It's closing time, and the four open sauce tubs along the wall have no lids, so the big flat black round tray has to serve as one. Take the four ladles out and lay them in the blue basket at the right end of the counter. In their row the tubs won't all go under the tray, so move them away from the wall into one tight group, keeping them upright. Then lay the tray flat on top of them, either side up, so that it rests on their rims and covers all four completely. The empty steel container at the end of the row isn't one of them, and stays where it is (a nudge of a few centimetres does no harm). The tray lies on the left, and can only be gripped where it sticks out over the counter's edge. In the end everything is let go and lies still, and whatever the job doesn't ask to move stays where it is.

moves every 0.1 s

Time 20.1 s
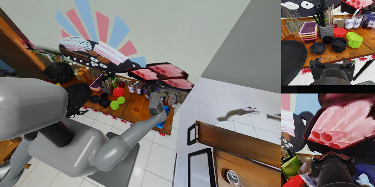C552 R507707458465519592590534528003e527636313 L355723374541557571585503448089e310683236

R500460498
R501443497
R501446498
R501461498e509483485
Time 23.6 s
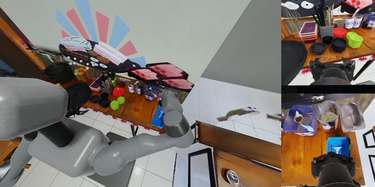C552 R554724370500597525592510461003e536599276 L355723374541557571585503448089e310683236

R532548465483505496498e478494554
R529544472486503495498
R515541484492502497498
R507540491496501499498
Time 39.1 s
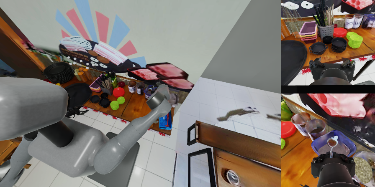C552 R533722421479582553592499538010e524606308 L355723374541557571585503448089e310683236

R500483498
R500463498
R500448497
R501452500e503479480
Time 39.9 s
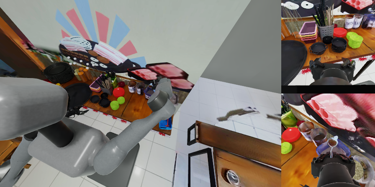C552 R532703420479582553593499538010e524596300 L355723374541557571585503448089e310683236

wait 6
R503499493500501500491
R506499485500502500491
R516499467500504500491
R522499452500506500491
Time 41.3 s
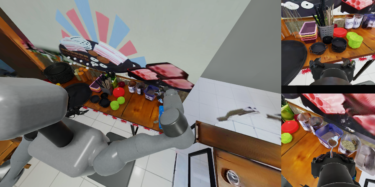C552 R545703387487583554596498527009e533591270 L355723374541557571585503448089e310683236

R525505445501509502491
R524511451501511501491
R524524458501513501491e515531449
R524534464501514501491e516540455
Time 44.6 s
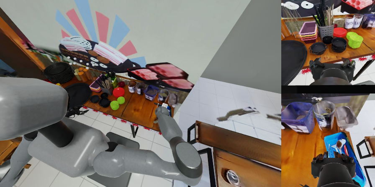C552 R554730362518587546593500464025e546618247 L355723374541557571585503448089e310683236

R495501501
R499501499
R499501500
hold
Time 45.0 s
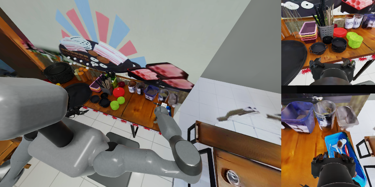C552 R553730362518587545593499464025e546617249 L355723374541557571585503448089e310683236

R500504502500501501500
R500506503
R502513507500503502500
R502519510500505503500
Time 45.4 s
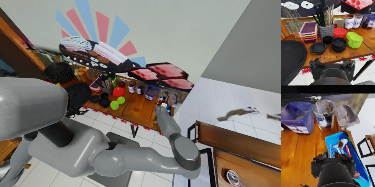C552 R553733365517587546592502461025e546616253 L355723374541557571585503448089e310683236

R503521509500503501500
R502520507
R502514504
R502509503
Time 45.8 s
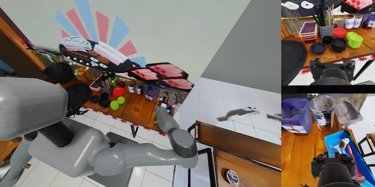C552 R554740367518587545591503459025e546616260 L355723374541557571585503448089e310683236

R501504502499500500474
R500502501499500500474
R500500501500500500484
hold
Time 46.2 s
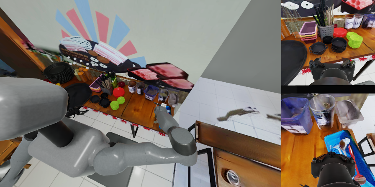C552 R554740368518588545591502459003e545616261 L355723374541557571585503448089e310683236

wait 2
R501493500498500501498
R500487500496500502498
R501470503493500503498
R500459504490499504498
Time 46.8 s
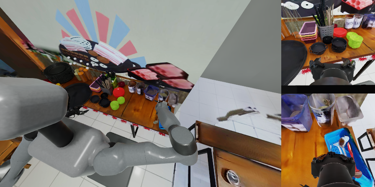C552 R553735365512593535591503459003e544612262 L355723374541557571585503448089e310683236

R503460510494499503498
R504471509497500501498
R502487503e491480511
R501493503e493484509
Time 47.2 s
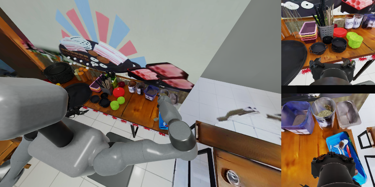C552 R553726367510595531591504459003e542606265 L355723374541557571585503448089e310683236

R503497500
hold
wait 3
R502500500499496500498
R504502499499492500498
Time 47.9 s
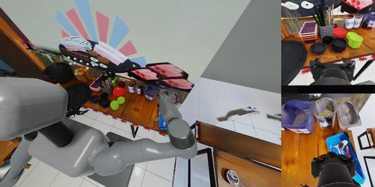C552 R554725368509595531593503463003e541604267 L355723374541557571585503448089e310683236

R511504499498484500498
R514507497496478501498e494491515
R519508497496477500498e491487524
R522509496496476498498
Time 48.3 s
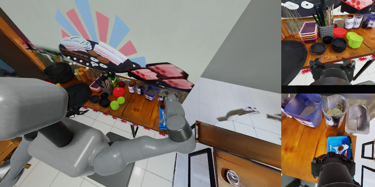C552 R558727367498596529600504495003e539602272 L355723374541557571585503448089e310683236

R517517496497482499498
R513524496497488499498e492501530
R505532496497494500498e492503531
R504535496497498499498
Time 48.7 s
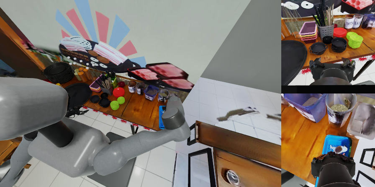C552 R562736367494596526599503510003e537603281 L355723374541557571585503448089e310683236

R500529496
R500521497
R500509501500500500522e495498511
R500502500500500500522e493494510
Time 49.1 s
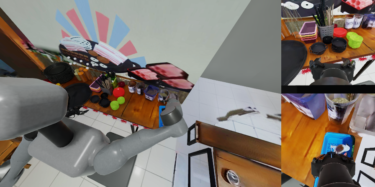C552 R562742366494597525599504510012e537606285 L355723374541557571585503448089e310683236

R500500498499500499517
R500499500500500499505
hold
hold
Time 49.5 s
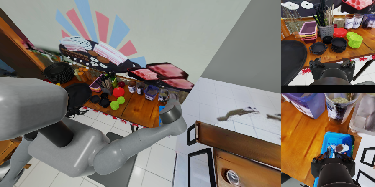C552 R562742366495597525600503509023e536604286 L355723374541557571585503448089e310683236

hold
R500493500
R500484500
R496467504501501500500
R493454507502502500500
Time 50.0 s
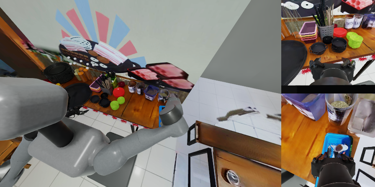C552 R561734366495597525600503508023e535600284 L355723374541557571585503448089e310683236

R480453522505506498507
R469459532507510496507e484471497
R455465538508510497510e479471506
R454468539508510495507
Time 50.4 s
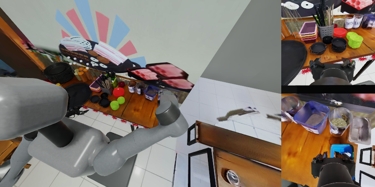C552 R550719379505594534600498492032e529589283 L355723374541557571585503448089e310683236

R453472541508511495510
R452475542508511496507
R454481544507510496508
R456488546507510496505
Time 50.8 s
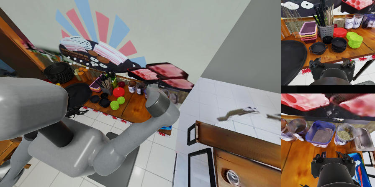C552 R534709397518588543596494473041e521585291 L355723374541557571585503448089e310683236

R458499550507510496500
R460505552506510496500e489525544
R464510552505509496500e493536544
R464514551506509499500
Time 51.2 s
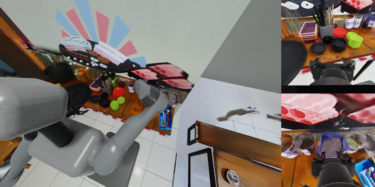C552 R522709418531582548590491457043e515592307 L355723374541557571585503448089e310683236

R473513537504506499500
R480509524502503499500e497527522
R491504512e506520508
R495505504
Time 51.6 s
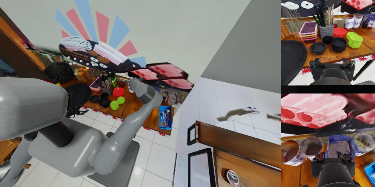C552 R515711426534580549588492453043e512600316 L355723374541557571585503448089e310683236

R501503500
hold
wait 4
R500504501
R501508502
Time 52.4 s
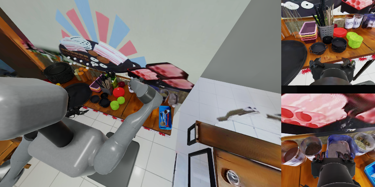C552 R516713426534580549588492452043e513602316 L355723374541557571585503448089e310683236

R503518505e511525504
R504526508e514535506
R505534506
R505534506
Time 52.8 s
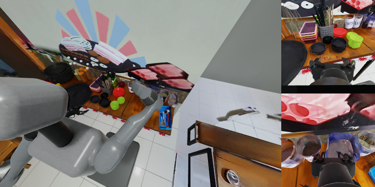C552 R518722430534580549588492453043e516611319 L355723374541557571585503448089e310683236

R504524505e507528505
R502516503e509526501
R500509501500501501460
R500504500500501500460
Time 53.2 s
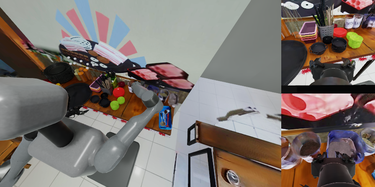C552 R519728431534580549588492452022e518619320 L355723374541557571585503448089e310683236

R499500500501500500468
R499500500501500500487
hold
hold
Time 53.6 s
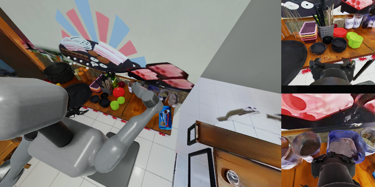C552 R519728431534580549587492452003e518619320 L355723374541557571585503448089e310683236

hold
R500494500
R500488500
R501483501
R502479504e508502493
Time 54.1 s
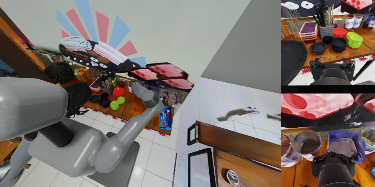C552 R518727429534581547588491453003e519618319 L355723374541557571585503448089e310683236

R503481506e508504494
R501487507
R500493505
R501492505
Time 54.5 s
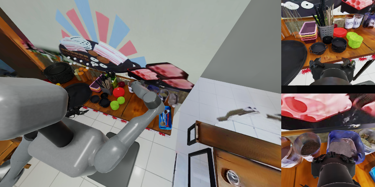C552 R518724429534581548588491453003e521619318 L355723374541557571585503448089e310683236

R501491505
R502492505
R502494504
R501495503
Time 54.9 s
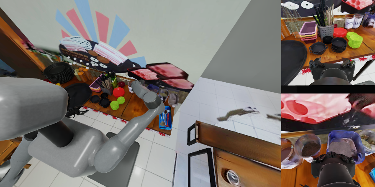C552 R519723430534580549588492452003e521619317 L355723374541557571585503448089e310683236

R500497501
hold
hold
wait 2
R495501495
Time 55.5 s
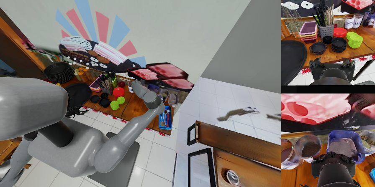C552 R518722430534580549587492452003e521619317 L355723374541557571585503448089e310683236

R490500489
R478501475
R468500464e513502487
R464502454499496501497e519503480
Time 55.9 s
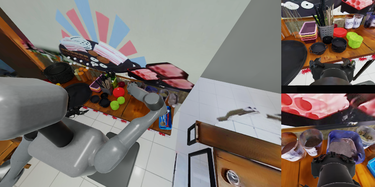C552 R510721420535579550587491452003e524617313 L355723374541557571585503448089e310683236

R465503450499494501497
R475504442498492501497
R482502442499490500497
R489501439499490501497
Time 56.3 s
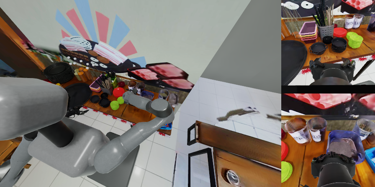C552 R500722399529580553593491463003e532616302 L355723374541557571585503448089e310683236

R491502437499489501497e529503450
R491503438499492501497e525506453
R488504440499495501497
R482504446499497501497
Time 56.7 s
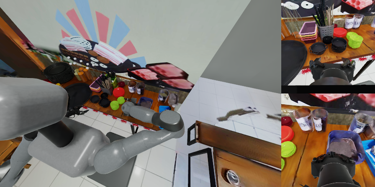C552 R496722376523580556596492472004e540617286 L355723374541557571585503448089e310683236

R477503451
R482510468
R489517482
R496518491
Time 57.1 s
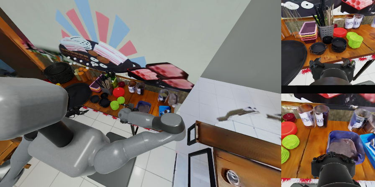C552 R491724367522579556596492472004e542619284 L355723374541557571585503448089e310683236

R497515493
R497509495498499500527
R497504497499499500527
R498504495498499500521
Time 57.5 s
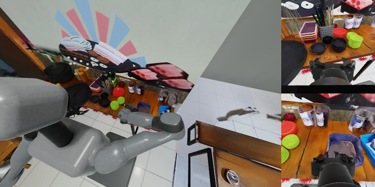C552 R491725367523579557596492473026e541619285 L355723374541557571585503448089e310683236

R498507492497499500506
R497508492
R497509491497500501500
R497509491497500501500
R497509491497500501500
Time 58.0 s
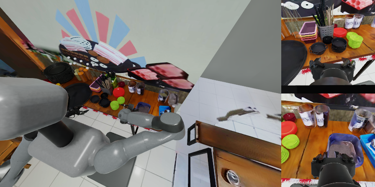C552 R491725367523579557596492473029e541619285 L355723374541557571585503448089e310683236

R498508493
R499505495
R499503497
R499502498
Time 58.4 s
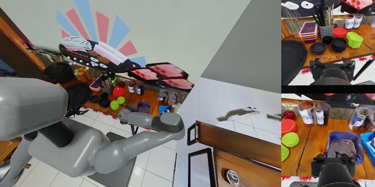C552 R490726366522580556596492473029e541620285 L355723374541557571585503448089e310683236

hold
hold
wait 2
R500491500
R500483500
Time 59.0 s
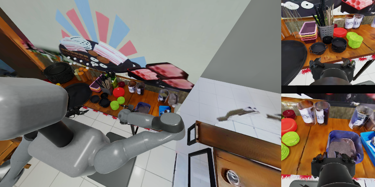C552 R490726364522581555596492473029e542619284 L355723374541557571585503448089e310683236

R504463505501499499500
R507450508
R524459523503494500500
R540475534503489500500
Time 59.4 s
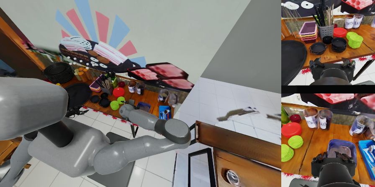C552 R494712369517581557598491484029e544616273 L355723374541557571585503448089e310683236

R559491536502490500500
R562496538502489499500
R564499538501489499500
R564499539501488499500
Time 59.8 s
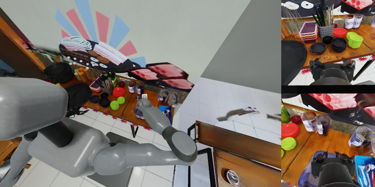C552 R514711384505580560599491505029e546619261 L355723374541557571585503448089e310683236

R565499539501488499500
R564501538500488499500e495486519
R563502538499487498505e492481533
R564500540500487496505
